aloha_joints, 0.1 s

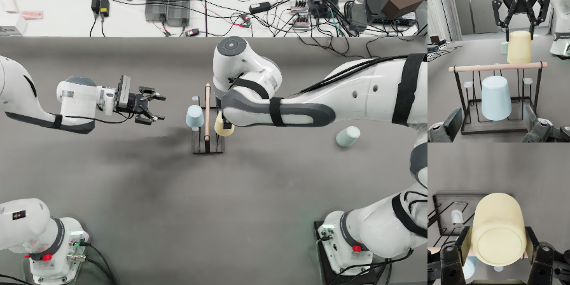R joints 27 11 24 -114 -6 122 145, 371 -78 232, -1 -2 -100, -100 0 1, 60. L joints 16 18 -35 -135 -92 124 151, 443 149 186, 0 -95 -31, -100 0 0, 79. Camera -69 -8 1029, 40 -3 -92, -3 -100 2
[0.284, 0.318, -0.616, -2.359, -1.598, 2.160, 2.639, 0.93, 0.473, 0.184, 0.412, -1.987, -0.111, 2.123, 2.531, 0.70]

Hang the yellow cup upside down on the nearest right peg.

[0.284, 0.318, -0.616, -2.359, -1.598, 2.160, 2.639, 0.93, 0.480, 0.238, 0.402, -2.048, -0.143, 2.248, 2.556, 0.24]
